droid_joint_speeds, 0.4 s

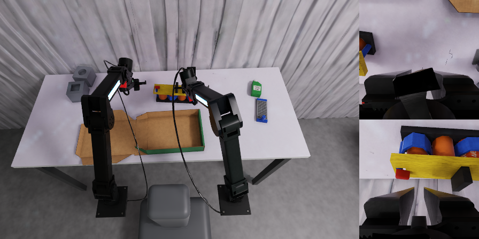R joints 20 127 89 -12 17 16, 542 -98 136, 69 -5 -72, 4 100 -3, 15. L joints -6 136 112 -44 -6 -8, 550 218 118, 41 4 -91, -9 100 1, 26. Camera -159 -43 1004, 50 1 -87, -1 -100 -2

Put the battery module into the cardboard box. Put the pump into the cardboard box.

[0.19, -0.07, -0.46, 0.76, 0.28, -0.01, 0.73, 0.26, 0.00, -0.12, 0.15, 0.05, 0.15, 0.55]
